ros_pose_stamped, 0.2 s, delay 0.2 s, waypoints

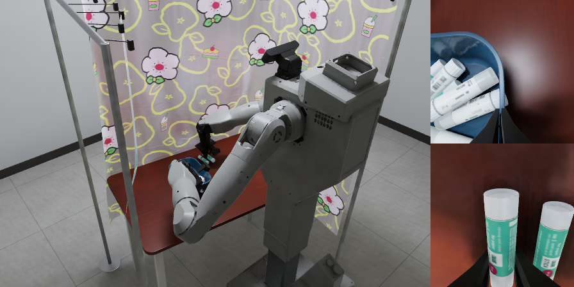R 622 2 15, 4 -14 -99, -1 99 -14, 22. L 399 226 62, 6 -56 -82, -97 15 -17, 3. Camera -775 1082 1307, 64 -52 -56, -63 -77 0
right_pose: {position: {x: 0.6223, y: 0.0021, z: 0.0147}, orientation: {x: -0.008, y: 0.997, z: -0.070, w: 0.020}}
right_gripper: {position: 0.0221}
left_pose: {position: {x: 0.3988, y: 0.2258, z: 0.0620}, orientation: {x: 0.603, y: -0.741, z: 0.248, w: 0.162}}
left_gripper: {position: 0.0026}

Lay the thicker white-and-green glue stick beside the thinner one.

right_pose: {position: {x: 0.6224, y: 0.0022, z: 0.0147}, orientation: {x: -0.009, y: 0.997, z: -0.074, w: 0.020}}
right_gripper: {position: 0.0348}
left_pose: {position: {x: 0.3984, y: 0.2255, z: 0.0620}, orientation: {x: 0.602, y: -0.741, z: 0.248, w: 0.166}}
left_gripper: {position: 0.0217}
